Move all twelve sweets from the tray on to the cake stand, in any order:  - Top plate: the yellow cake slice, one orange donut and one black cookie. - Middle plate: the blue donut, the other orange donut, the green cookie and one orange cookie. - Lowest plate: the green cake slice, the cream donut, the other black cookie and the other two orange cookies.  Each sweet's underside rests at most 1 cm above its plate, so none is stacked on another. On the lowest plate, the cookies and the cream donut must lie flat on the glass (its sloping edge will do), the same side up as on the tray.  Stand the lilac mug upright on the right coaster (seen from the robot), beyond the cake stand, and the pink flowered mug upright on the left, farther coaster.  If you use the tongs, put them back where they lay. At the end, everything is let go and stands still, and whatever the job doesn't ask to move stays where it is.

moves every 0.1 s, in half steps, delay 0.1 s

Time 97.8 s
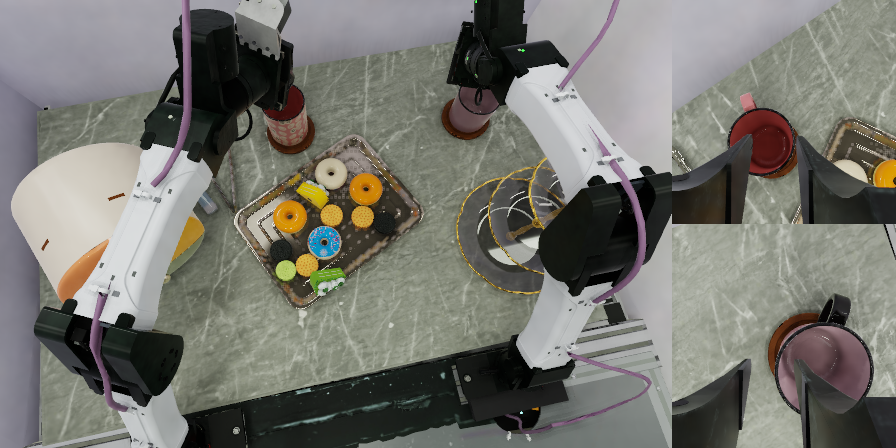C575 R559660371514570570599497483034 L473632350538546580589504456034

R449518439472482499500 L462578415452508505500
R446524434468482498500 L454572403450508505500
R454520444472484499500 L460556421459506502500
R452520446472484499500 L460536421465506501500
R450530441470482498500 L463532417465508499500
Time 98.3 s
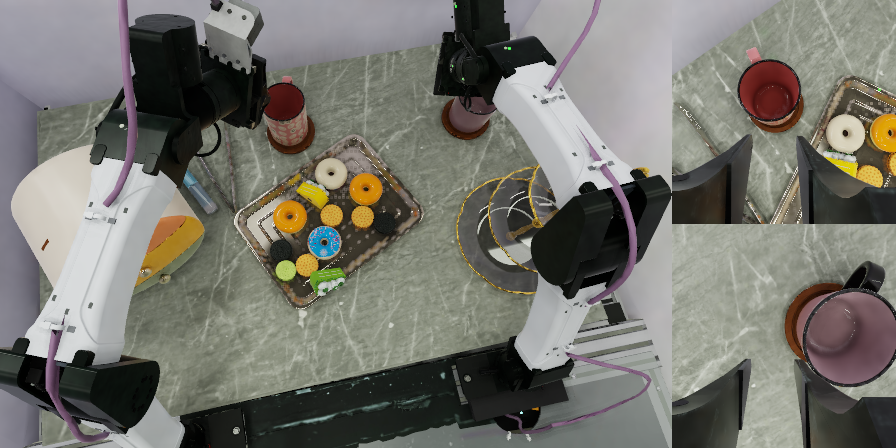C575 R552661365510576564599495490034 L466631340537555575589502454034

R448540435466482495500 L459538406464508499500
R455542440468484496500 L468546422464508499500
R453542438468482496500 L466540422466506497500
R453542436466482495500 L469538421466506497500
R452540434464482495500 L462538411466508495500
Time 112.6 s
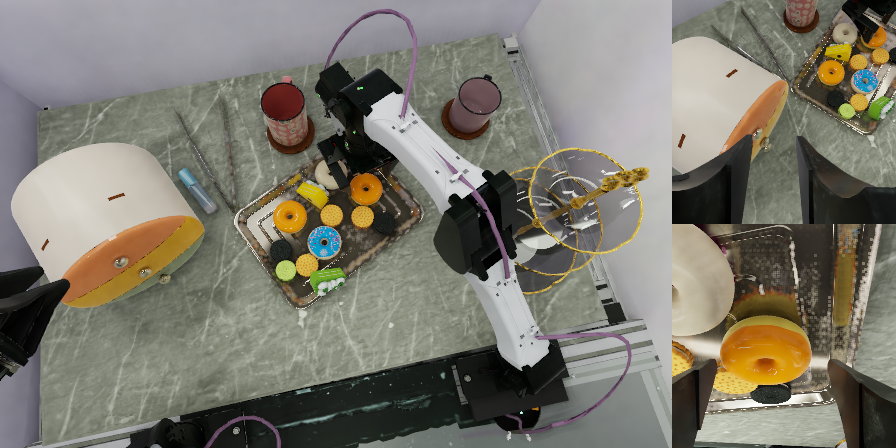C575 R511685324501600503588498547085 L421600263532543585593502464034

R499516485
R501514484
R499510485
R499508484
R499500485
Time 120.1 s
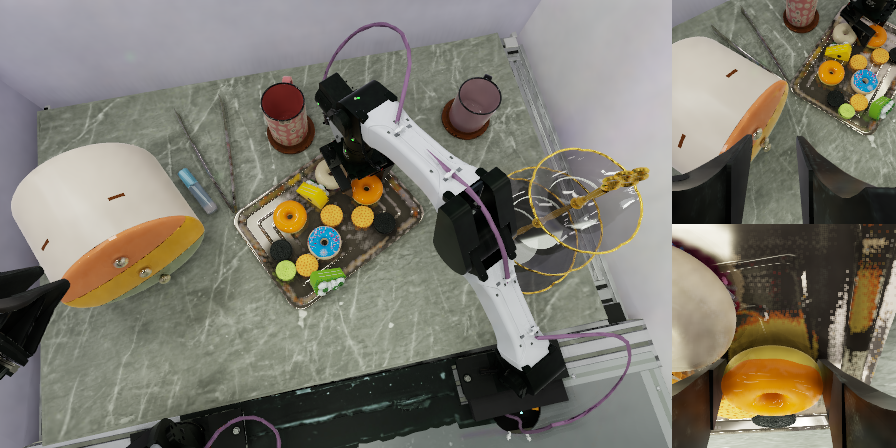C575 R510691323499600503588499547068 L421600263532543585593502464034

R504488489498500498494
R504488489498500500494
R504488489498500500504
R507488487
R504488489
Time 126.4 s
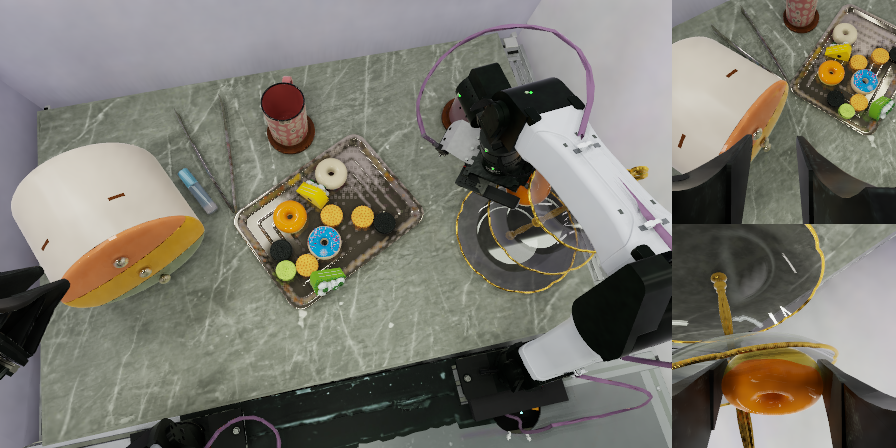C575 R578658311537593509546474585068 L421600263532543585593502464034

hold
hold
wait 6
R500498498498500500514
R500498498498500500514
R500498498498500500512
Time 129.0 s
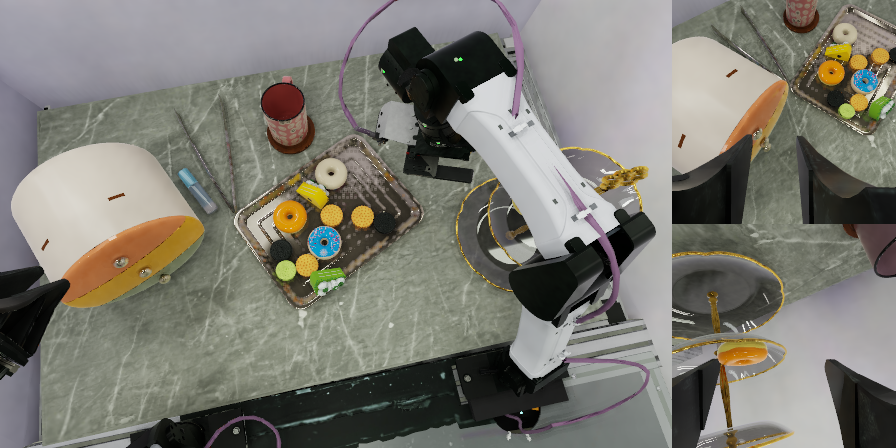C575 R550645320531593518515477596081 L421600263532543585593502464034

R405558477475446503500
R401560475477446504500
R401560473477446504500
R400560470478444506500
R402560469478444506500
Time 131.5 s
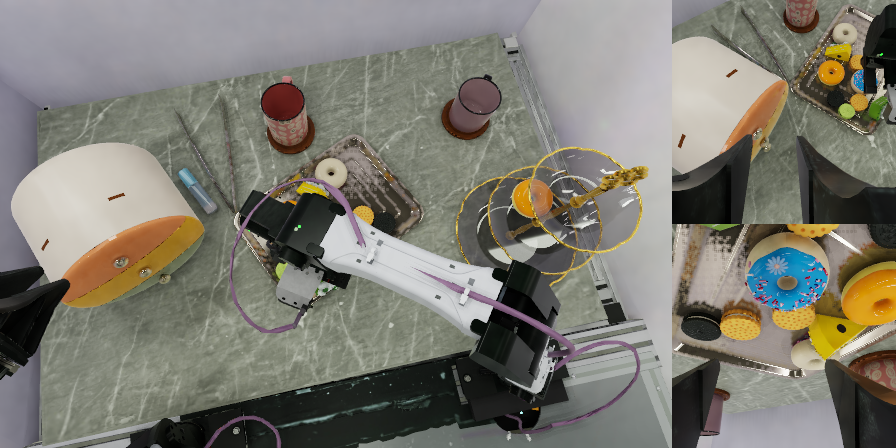C575 R494671292503599511407499536081 L421600263532543585593502464034

R473546472489488502500
R475542473489488502500
R476536475489490502500
R480536476490492500500
R484534478490494500500
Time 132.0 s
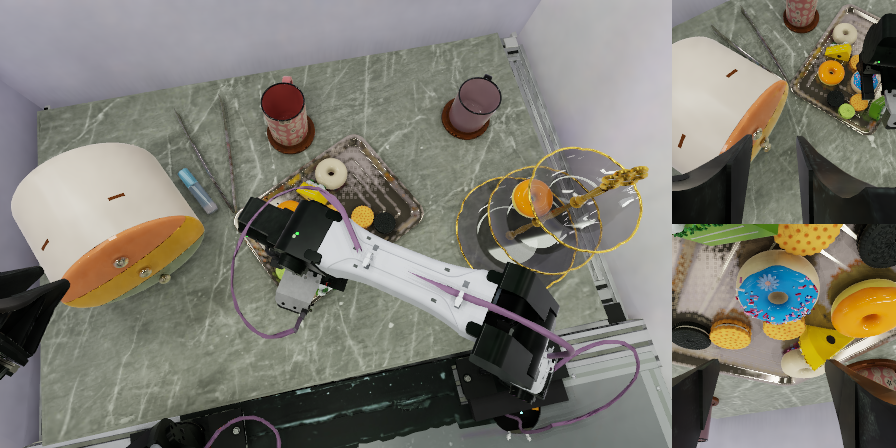C575 R492673291501599511405498532081 L421600263532543585593502464034

R484534478490494500500
R486534479490496500500
R486534477490496500500
R486532477488496500500
R486532477488496500500
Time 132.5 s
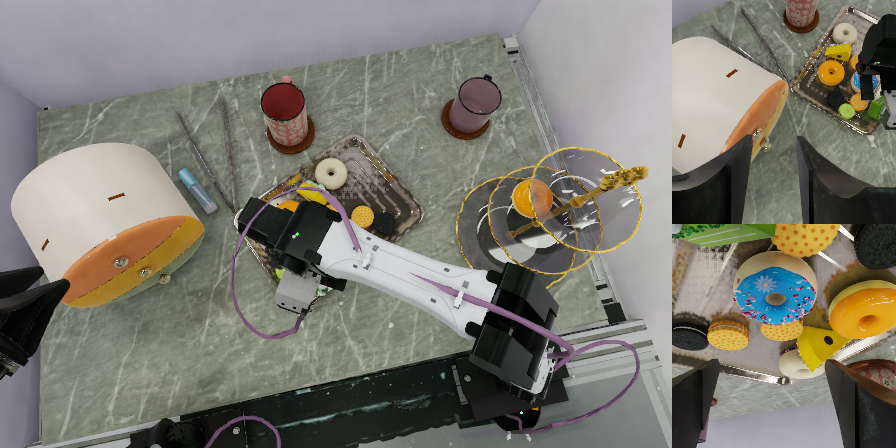C575 R491673291501599512405497531081 L421600263532543585593502464034

R486530477490496500500
R486530479490496498500
R488530479490496498500
R488530479490496498500
R486530479490496498500
R488530479490496498500
R488530479490496498500
R488530479490496498500
R488530479490496498500
R488530479490496498500
R487528481490496498500
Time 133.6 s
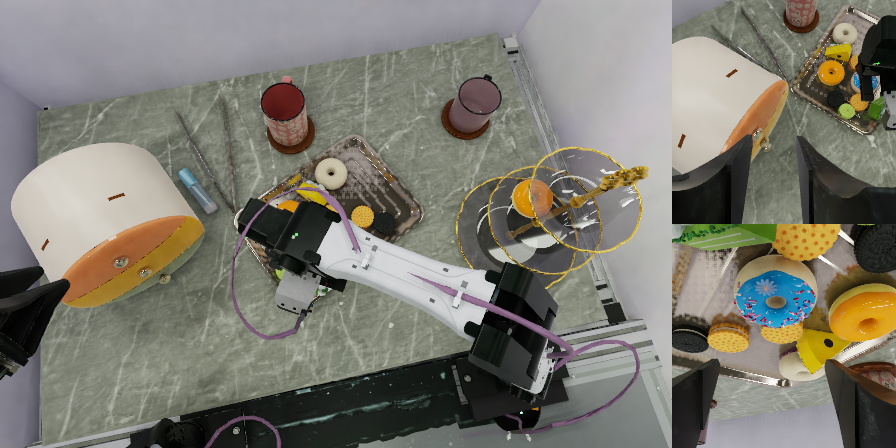C575 R491674290501599510405498531081 L421600263532543585593502464034

R491520486494496501500
R493508493
R494498499
hold
hold
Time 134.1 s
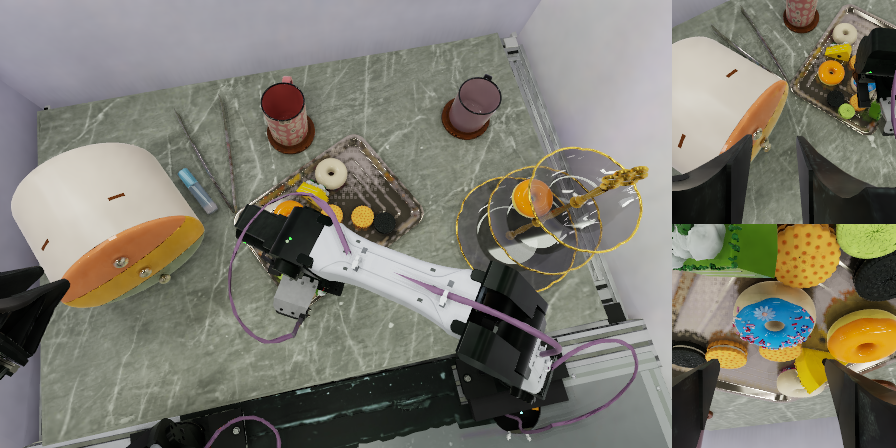C575 R490677288502600507404500529081 L421600263532543585593502464034

hold
R498518498500500502505
R498534498500500502505
R500536498
R498536500
R493532503
R494534501
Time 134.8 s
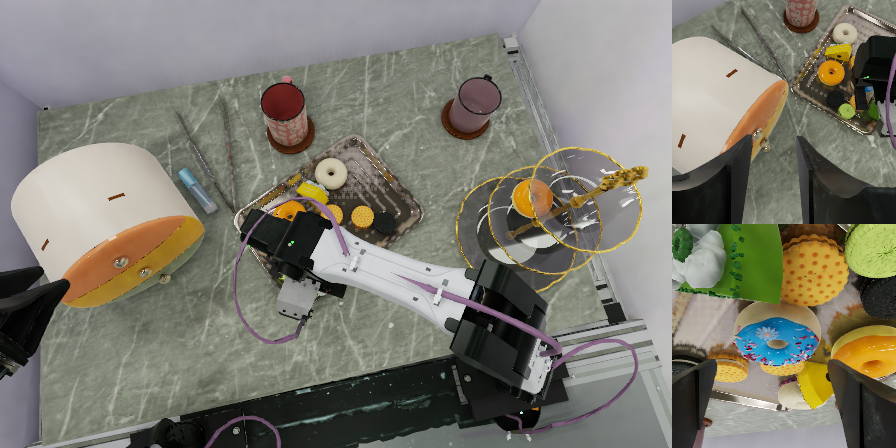C575 R490682288501600507404499529085 L421600263532543585593502464034

R496532501
R498530502
R498528500
R498528500
R500528500
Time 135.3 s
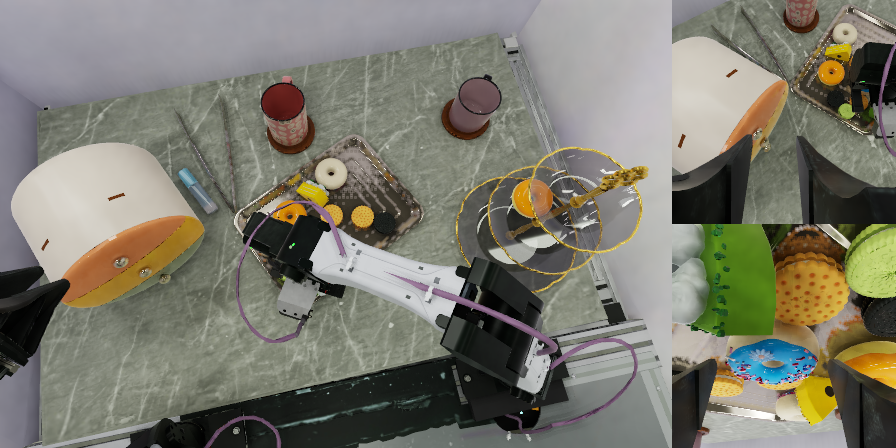C575 R490686288501600507404498529085 L421600263532543585593502464034

R500522500
R500516498
R500510498
R502510498
R502510498
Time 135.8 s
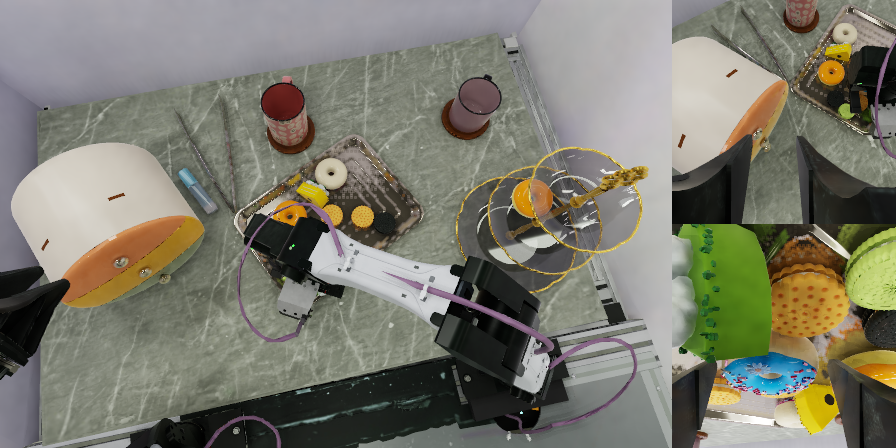C575 R489688288500600508404498529085 L421600263532543585593502464034

R503510496
R502508498
R502508498
R503508496
R502508498
R502508498
R502508498
R502508498
R502508498
R502508498
R502506498
hold
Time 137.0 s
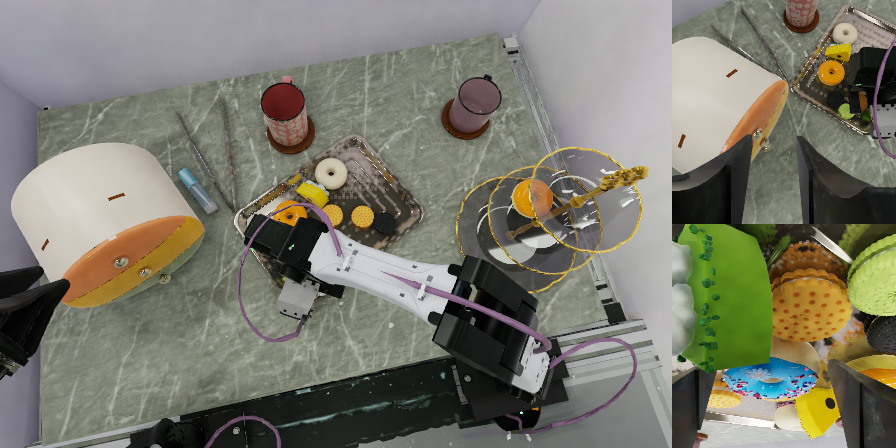C575 R490689288501600507404498529085 L421600263532543585593502464034

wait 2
R502502498500500500494
R502502498500500500494
R500500500500500500488
R498498500500500500488
R498496502500500500488
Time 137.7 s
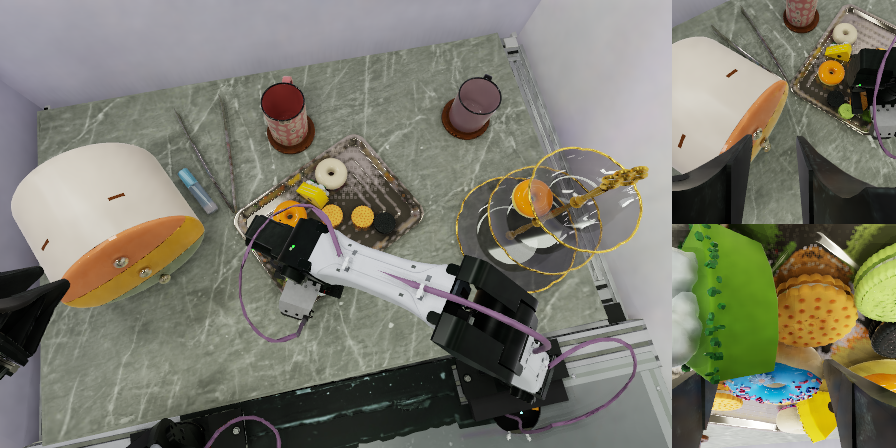C575 R490690288501600507404499529075 L421600263532543585593502464034

R498496502500500500488
R498496502500500500488
R498496502500500500488
R498496500500500500494
R498496500500500500494
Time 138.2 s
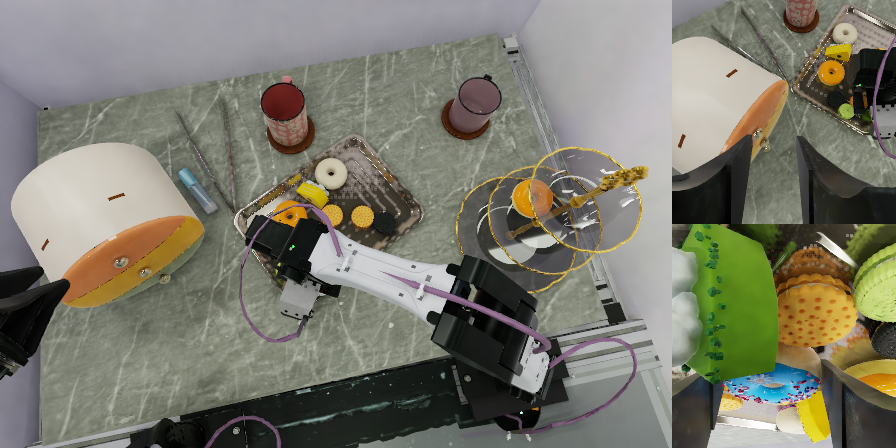C575 R490690288501600507404499529068 L421600263532543585593502464034

R498496502500500500494
R498496502500500500504
R498496502
R498496500
R498496500
R498496502
R498496502
R498470502
R498444502
R515408497500502498500
R532382492499504494500
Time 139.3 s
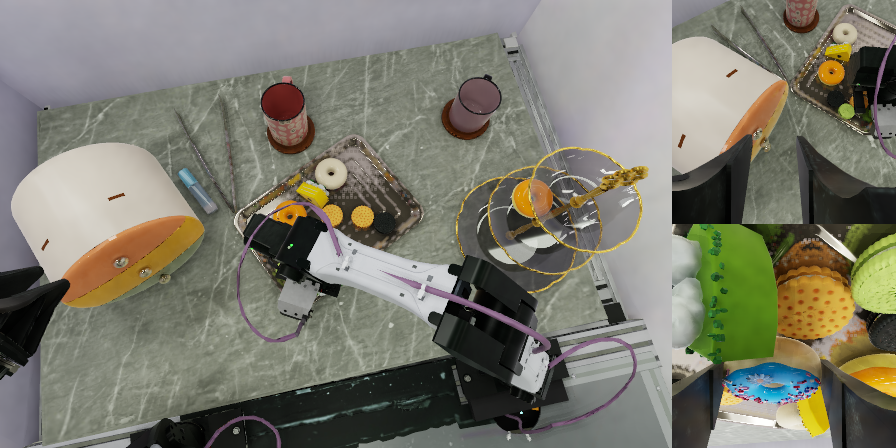C575 R490687288502600506404500529068 L421600263532543585593502464034

R564392484498508487500
R583398480500510488500
R598410478501514486500
R585436484502514488500
R589448485503514486500
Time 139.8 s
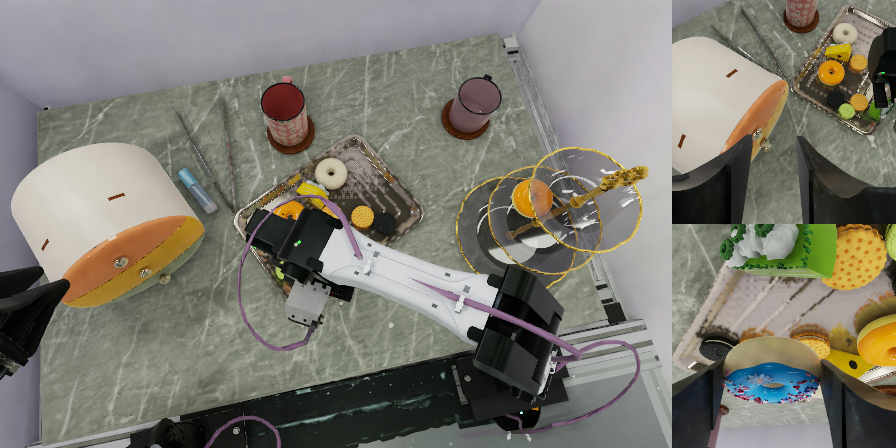C575 R498674284508600503405507530068 L421600263532543585593502464034

R596456486505516485500
R611450485507518483500
R589450493508516489500
R587444495512516492500
R591444493513518494500
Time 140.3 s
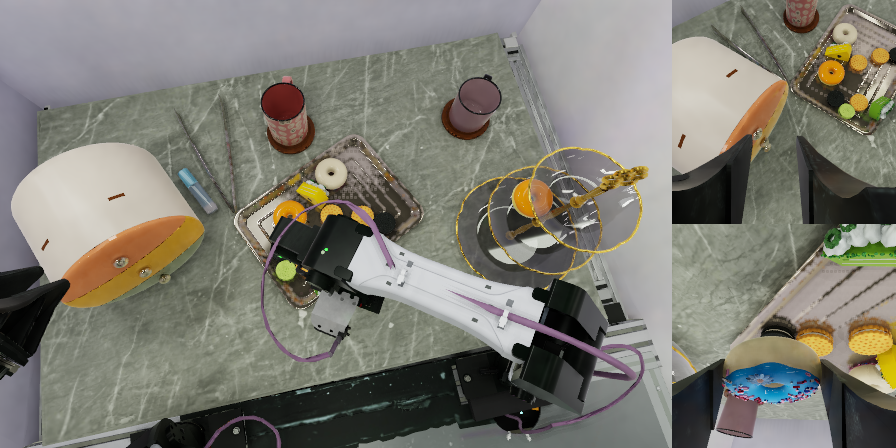C575 R511669280517599502407515535068 L421600263532543585593502464034

R606444488514518491500
R589450493514516492500
R587448495515516495500
R591452493515516497500
R604450488517518495500
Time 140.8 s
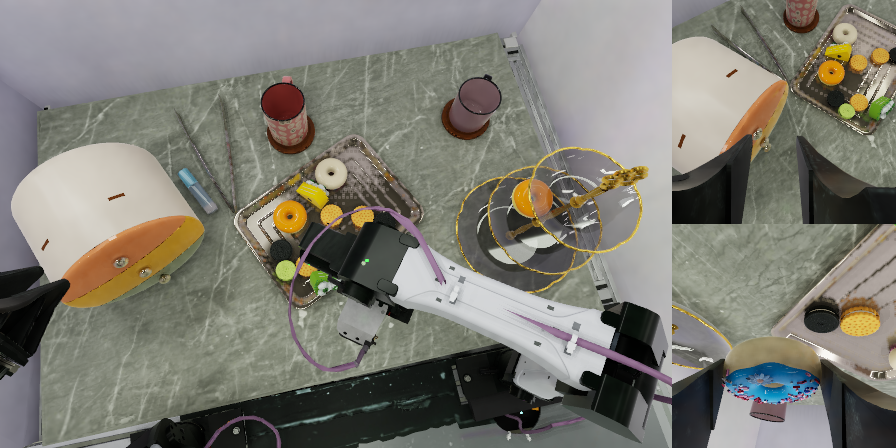C575 R524663277520598505410516540068 L421600263532543585593502464034

R587454493515516497500
R587454493517514497500
R591460491517514497500
R607460486517516495500
R587462491517514497500
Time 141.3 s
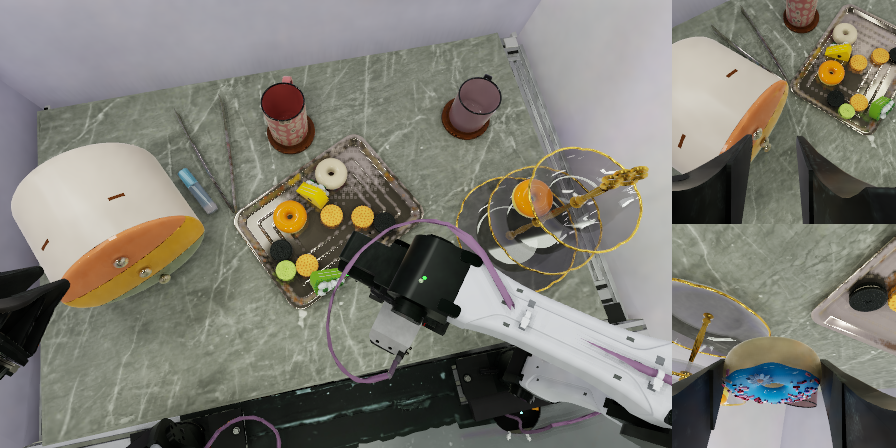C575 R537657273520598510412513546068 L421600263532543585593502464034

R588462489518516500500
R592466487518516500500
R605466484518518500500
R586468488516516499500
R586468488518514500500
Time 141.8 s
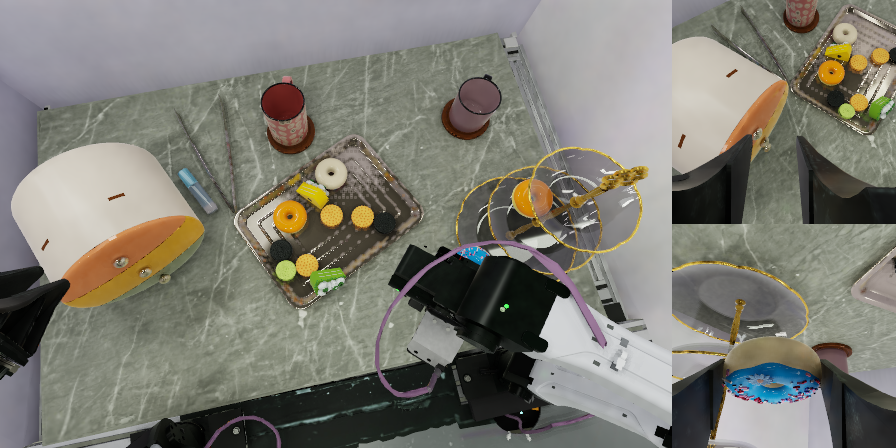C575 R551651270517597516415506552068 L421600263532543585593502464034

R591474485518516500500
R605472482520518502500
R586474486518516501500
R588480499516514489500
R592490510515512474500
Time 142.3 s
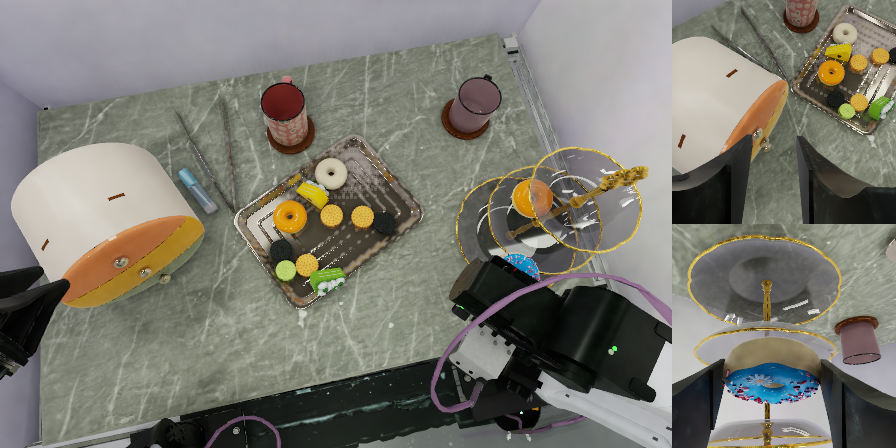C575 R565646266512596525418495558068 L421600263532543585593502464034

R589494515514510472500
R579508536510504467500
R564514549508500469500
R556524560504498468500
R535518552505494474500
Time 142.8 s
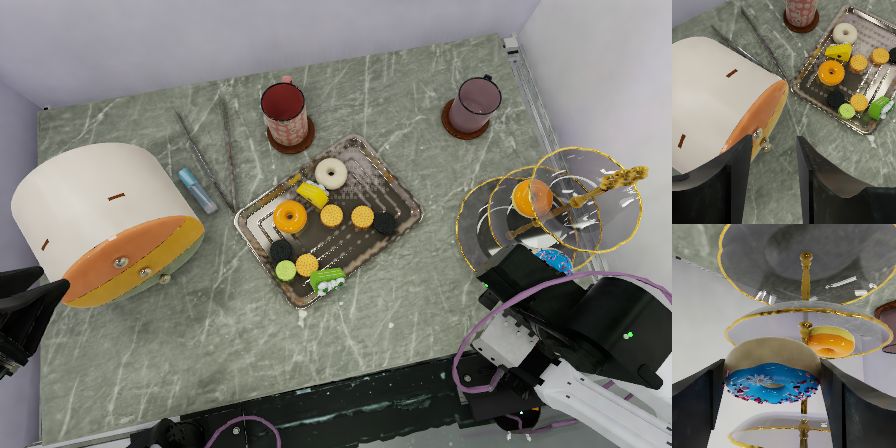C575 R578648270527593525423505564068 L421600263532543585593502464034

R524518545507492483500
R517520538510492490500
R520520532510496492500
R521516529511498494500
R517512526511498494500
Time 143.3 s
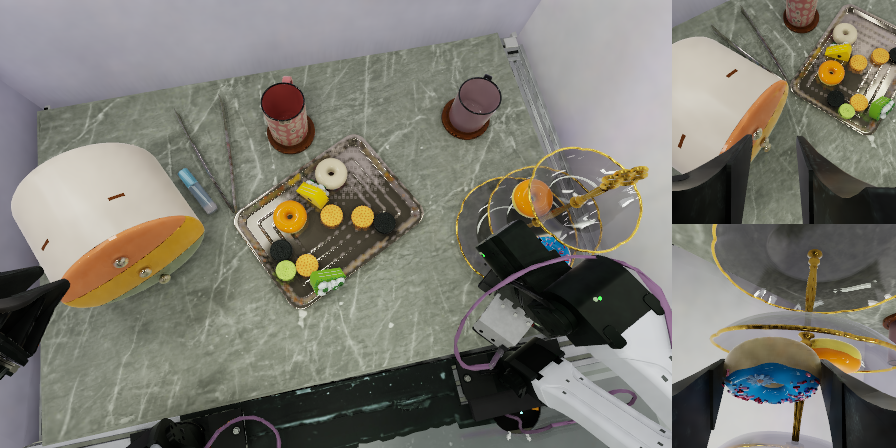C575 R581654275533591523422513561068 L421600263532543585593502464034

R518510522511500494500
R517508520509500494500
R517510516507500495500
R518512514507500495500
R516508511507502495500
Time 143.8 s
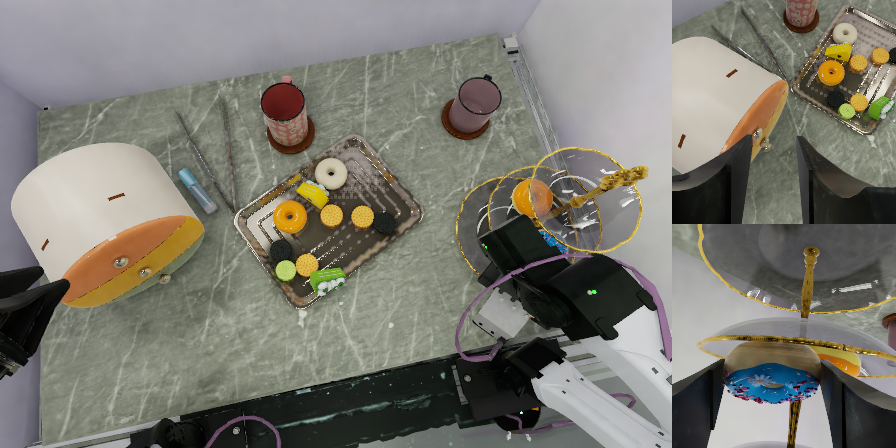C575 R582656278534591526422512561068 L421600263532543585593502464034

R513504509507502495500
R511500504505502497500
R512500502
R512500502
R512500502505502497500
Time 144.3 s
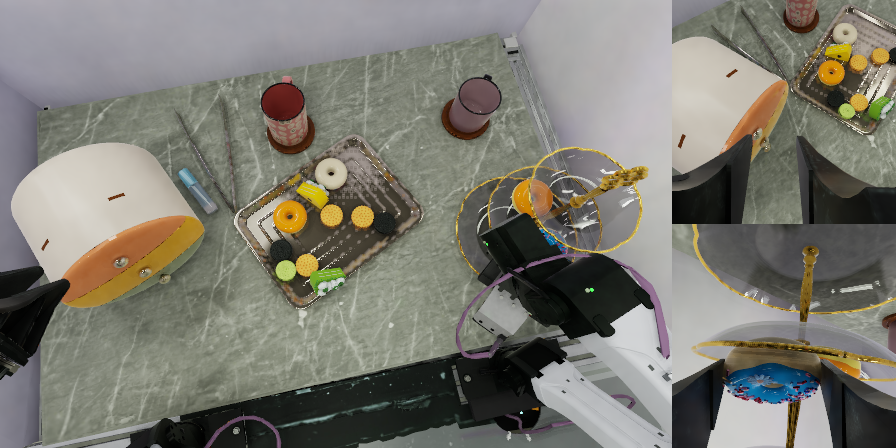C575 R583657279534590526421512561068 L421600263532543585593502464034

R512500502505502497500
R512500500505502497500
R512498500505504497500
R512498500505504497500
R512498500505504497500
R512498500505504497500
R512498502505504497500
R512498502505504497500
R512498502505504497500
R512498502505504497500
R512498502505504497500
R512498500505502497500
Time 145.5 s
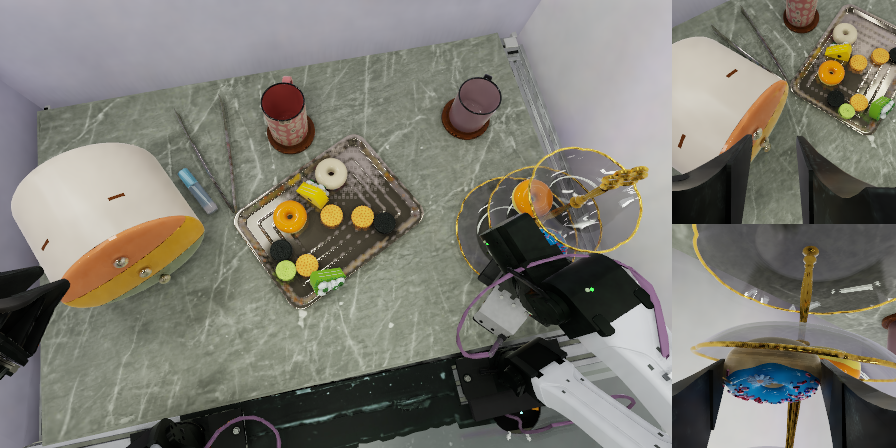C575 R583657279534590526421512560068 L421600263532543585593502464034

R510498500
R506496501
R504496501
R504496501
R504496501
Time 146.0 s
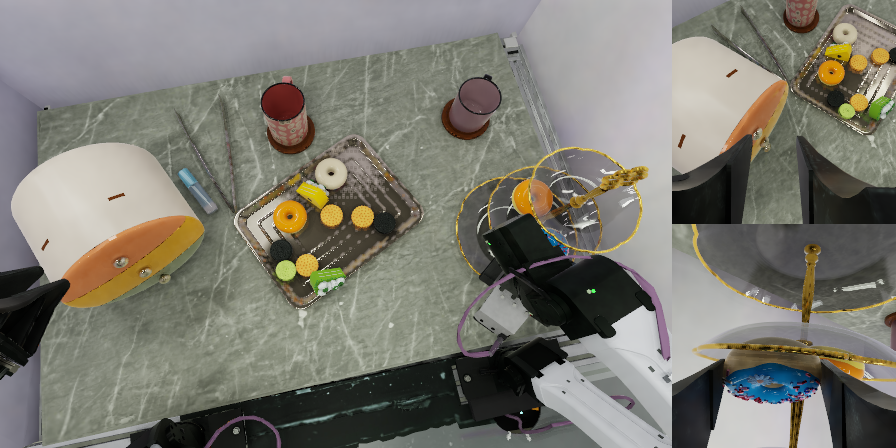C575 R584658280534590527422511561068 L421600263532543585593502464034

R504496501
R504496501
R504496501
R504498501
hold
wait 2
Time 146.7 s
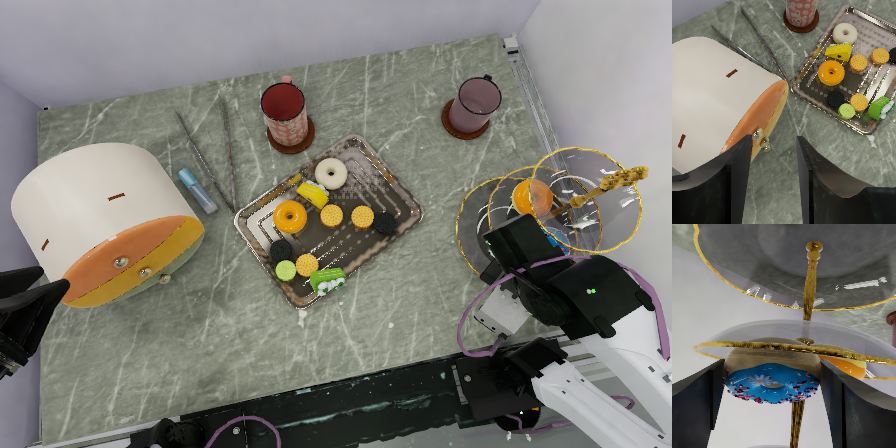C575 R584657280535589528422512561068 L421600263532543585593502464034

R500498500500500500514
R500498500500500500514
R500498500500500500512
hold
R494478491
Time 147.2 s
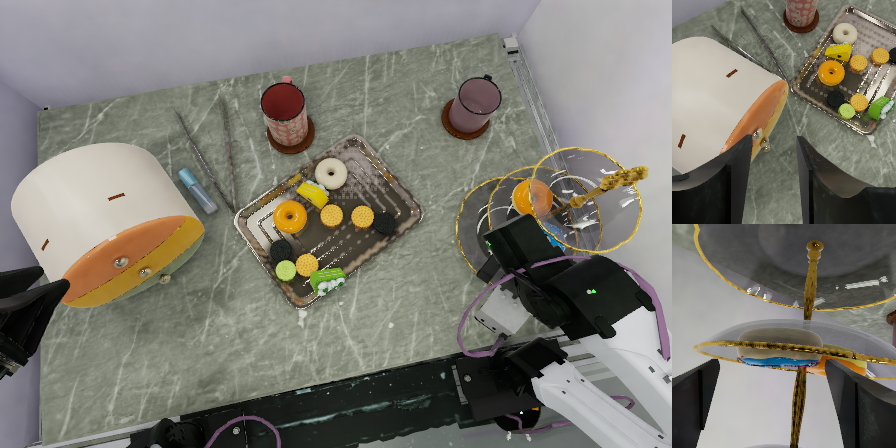C575 R584657280535589528422512561081 L421600263532543585593502464034

R485456481
R470434453500502508500
R456416432505504515500
R453434419502510529500
R453454415496518540500
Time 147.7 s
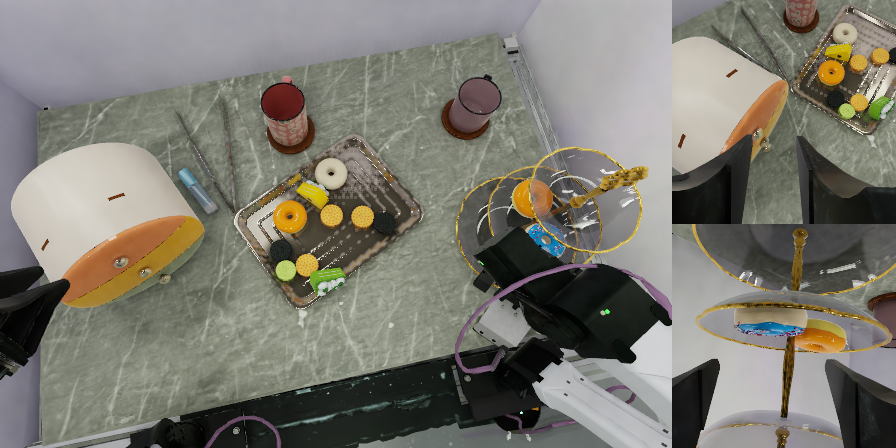C575 R578648276530589533418507557081 L421600263532543585593502464034

R447482439489532537500
R430496462484538529500
R422504481482538521500
R414514493481540515500
R409514498485540513500
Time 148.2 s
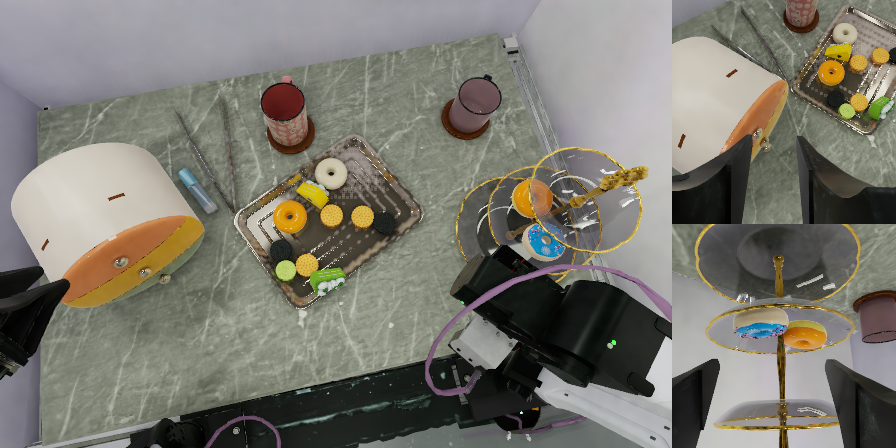C575 R566644269521594527425498566081 L421600263532543585593502464034

R408510500489538514500
R402512503493538517500
R401514505493540515500
R404516504493538515500
R400518503493538515500
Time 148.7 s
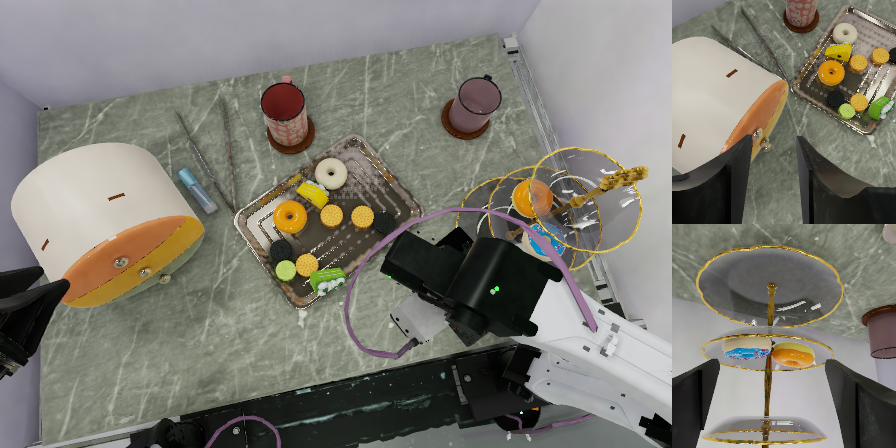C575 R550647272524596517439501580081 L421600263532543585593502464034

R398520500493538517500
R403520497495538515500
R401522497495538515500
R399526495493538515500
R401526495493538515500
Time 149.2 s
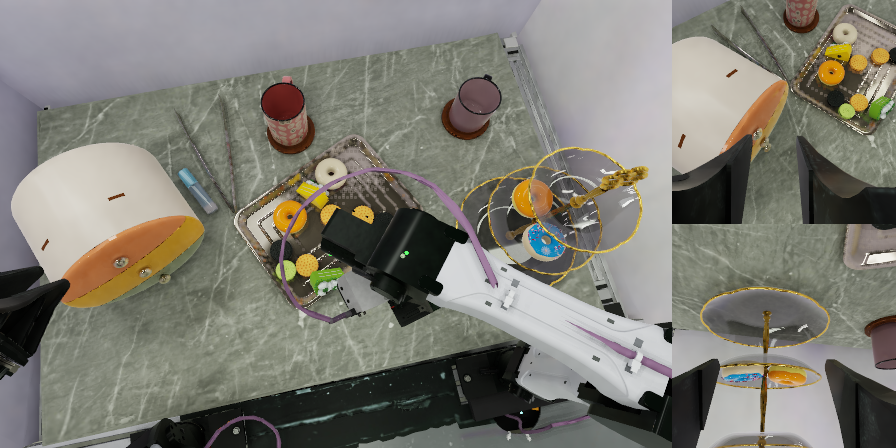C575 R534651276523597512456500590081 L421600263532543585593502464034

R401528495493538515500
R402530493493538515500
R404530489493536513500
R402534489493536513500
R403536487493538513500
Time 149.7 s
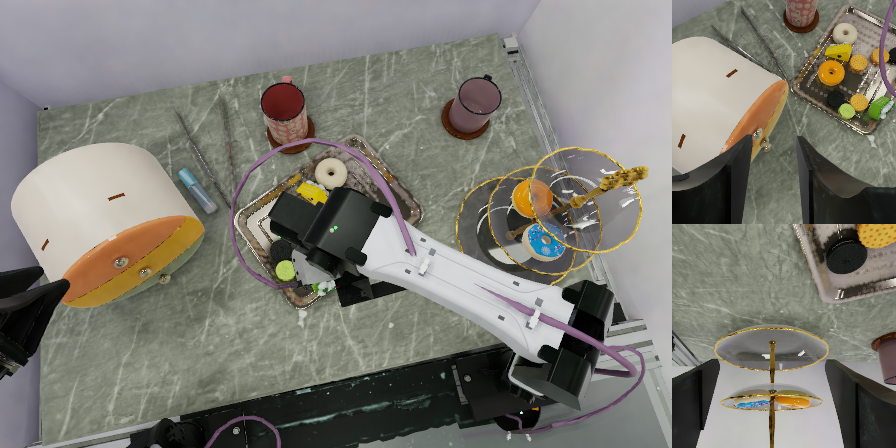C575 R517656279519598508474498597081 L421600263532543585593502464034

R407534486493536513500
R407534484493538515500
R408532482491538515500
R412530481491536515500
R412532479493536517500
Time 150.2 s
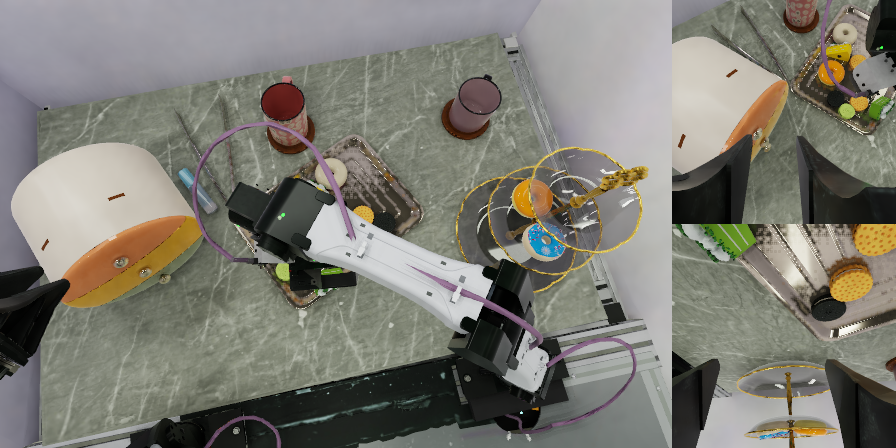C575 R500663282513599505493495600081 L421600263532543585593502464034

R417534476493534517500
R419532474493534517500
R438522476493526515500
R450528476491520513500
R462530476492516511500
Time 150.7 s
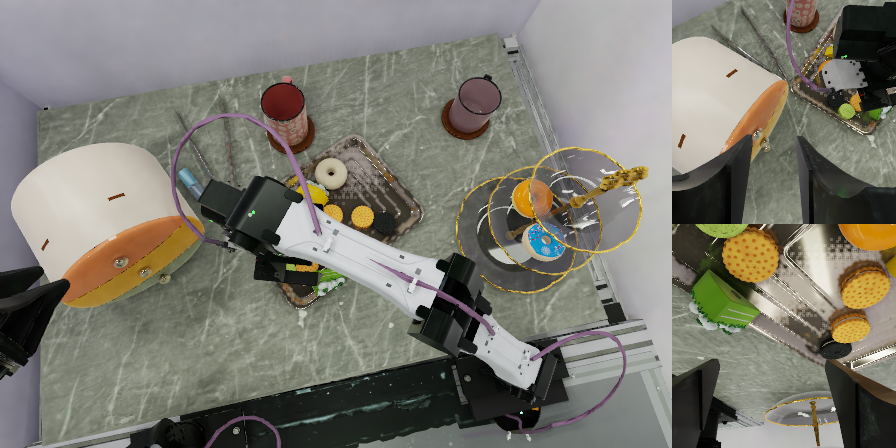C575 R487669282506600505510495599081 L421600263532543585593502464034

R459532480494514511500
R459536480494512511500
R461538480492510509500
R465536479492508509500
R468534477493508507500
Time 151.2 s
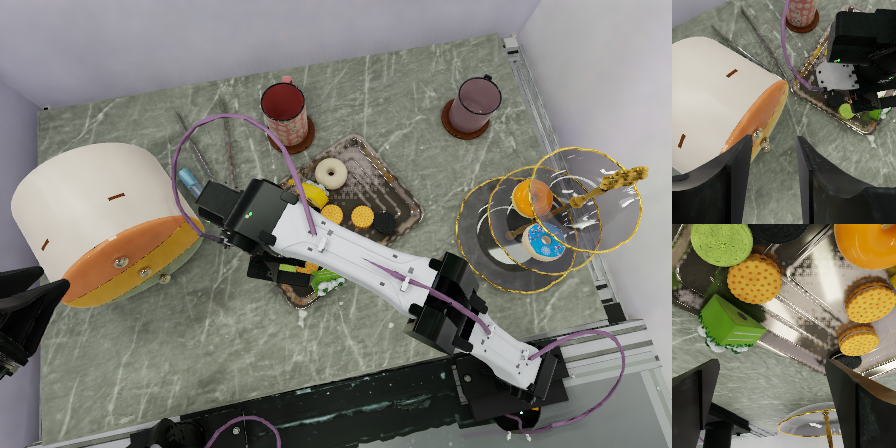C575 R484672282503600504516495599081 L421600263532543585593502464034

R470530478492508509500
R470530478492508509500
R474530477493506507500
R476524477493504505500
R480518478493504505500
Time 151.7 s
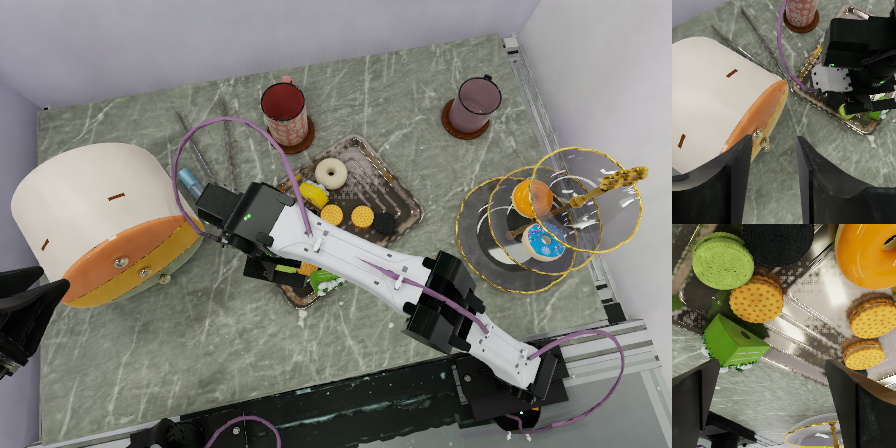C575 R482675282501600505519495598081 L421600263532543585593502464034

R482516478491504504500
R482514478491504504500
R484514478491502502500
R484514478491502502500
R483514480493502503500
R481510480493502505500
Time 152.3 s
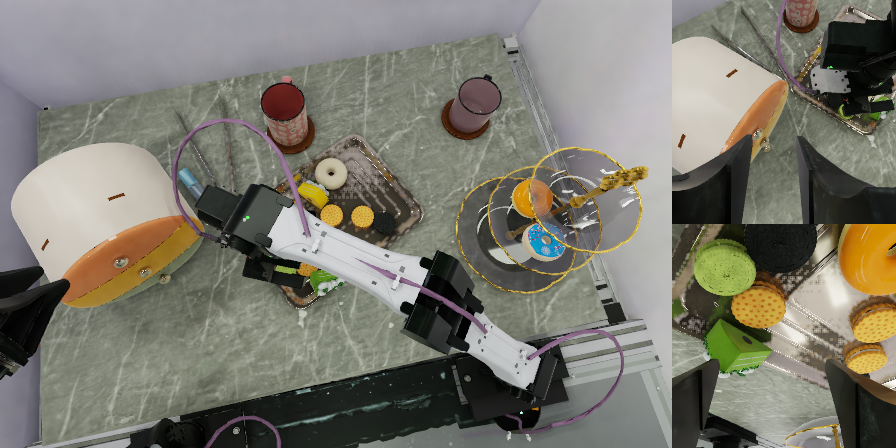C575 R481677282501600504520496598081 L421600263532543585593502464034

R481506480493502505500
R483506480493502505500
R483506480493502505500
R481508480493502505500
R481508480493502505500
R481506480493502505500
R481506480493502507500
R481508482493502507500
R481508482493502507500
R483506480493502505500
R483506480493502505500
R483506480493502505500
R483506480493502505500
R483506480493502505500
R485506483495502505500
R486506487
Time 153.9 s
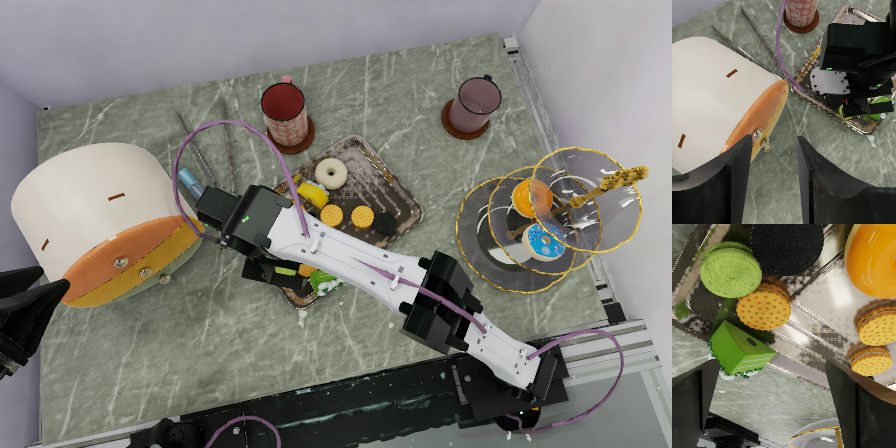C575 R481677280500600502520498598081 L421600263532543585593502464034

R491504492
R496502497
hold
hold
hold
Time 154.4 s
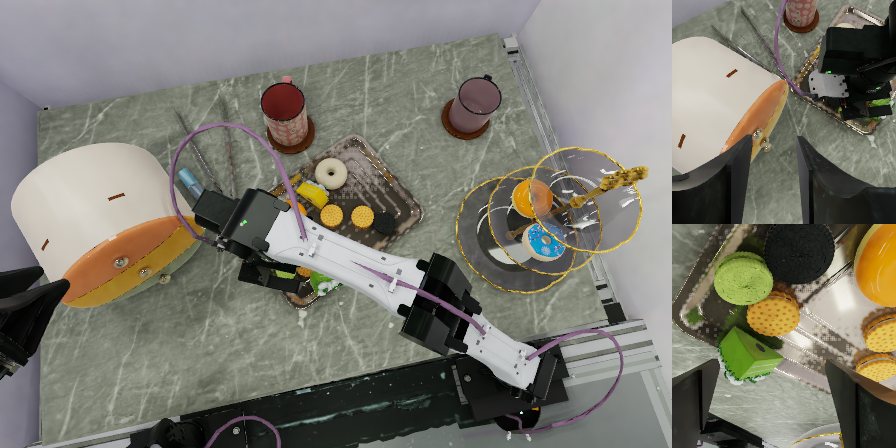C575 R479677279499600502520499598081 L421600263532543585593502464034

hold
R500522498498498500482
R500538498498494500482
R500540500500494500486
R495534503502494502500
R489524506503494505500
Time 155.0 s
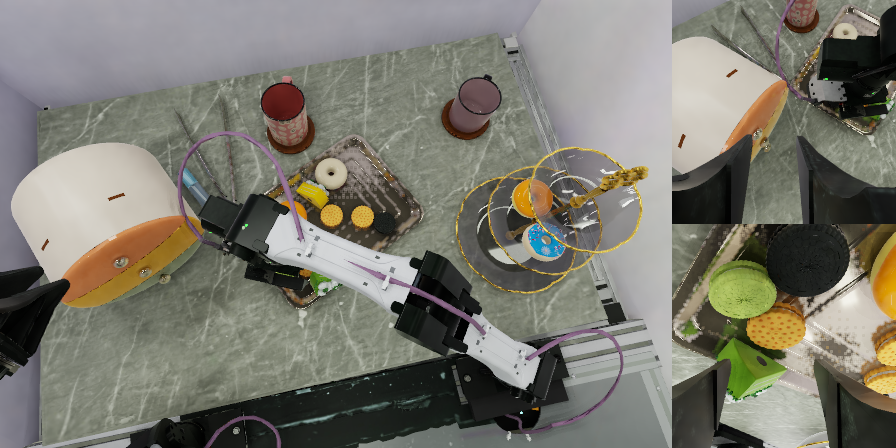C575 R481683278501600500520500598064 L421600263532543585593502464034

R489520506503494505500
R493518505503494505500
R495520503502494502500
R498518502502494500500
R493514503502494502500
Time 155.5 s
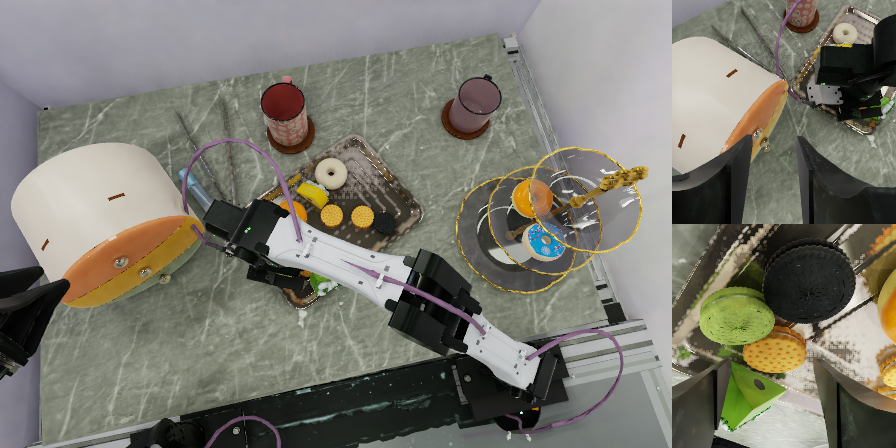C575 R480688279500600500520500598064 L421600263532543585593502464034

R495516503502494502500
R500516502502494500500
R500510500500494500500
R498504502502494500500
R498500502502494500500
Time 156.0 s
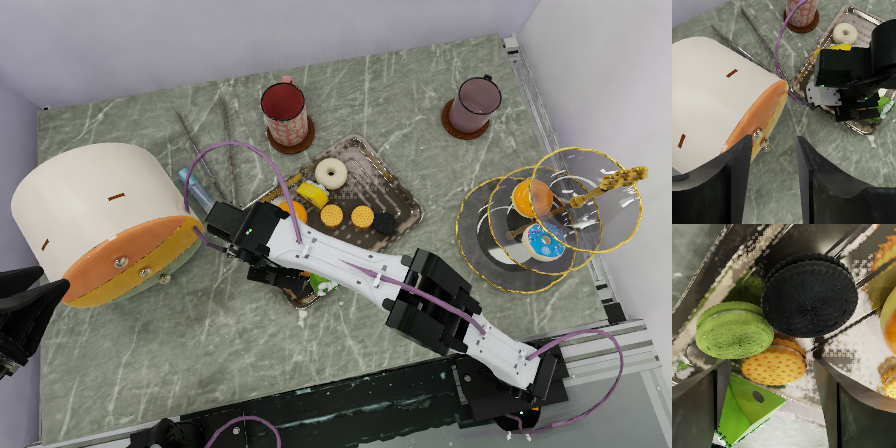C575 R479690279499600501520499598064 L421600263532543585593502464034

R500500502500494500500
R500500502500494500500
R500500502500494500500
R500500502500494500494
R500500502500494500494
R500500502500494500488
R500500502500494500488
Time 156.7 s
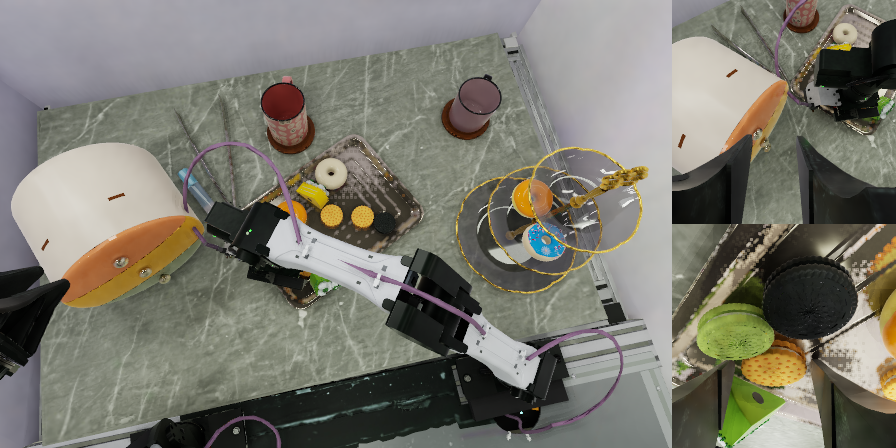C575 R479690279499600501519499598057 L421600263532543585593502464034

R500500500500496500488
R500500500500498500488
R500500500500500500488
R500500500500500500488
R500500500500500500494
